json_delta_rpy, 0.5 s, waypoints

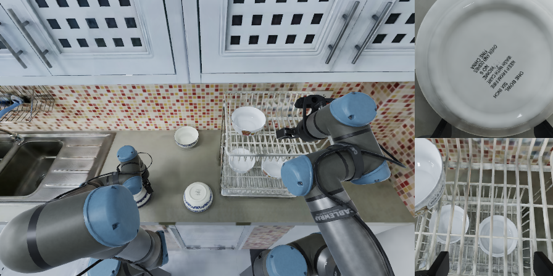R 374 -355 427, 49 2 -87, 3 -100 -1, 88. L 371 282 28, 1 0 -100, 82 57 0, 88. Camera -80 -60 983, 63 2 -78, 1 -100 -2

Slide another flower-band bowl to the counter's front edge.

{"left": {"position": {"x": -18.9, "y": 26.5, "z": 0.5}, "rotation": {"roll": 0.2, "pitch": 0.0, "yaw": 0.0}}}
